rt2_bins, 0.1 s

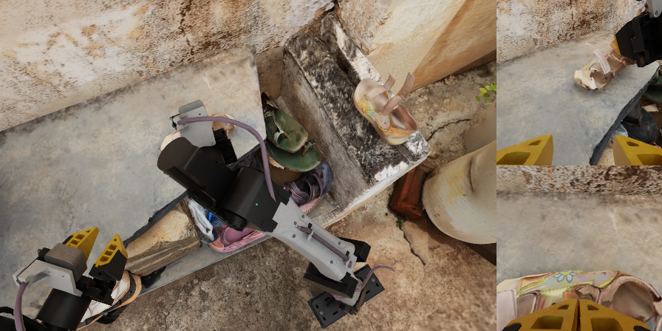R 449 -57 89, 87 -16 -47, -15 -99 7, 0. L 331 167 129, 69 -69 -21, -70 -71 1, 35. Camera 147 -12 650, 32 -16 -93, -48 -87 -2

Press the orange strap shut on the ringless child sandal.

0 128 127 127 128 129 128 255 128 128 128 128 128 128 162
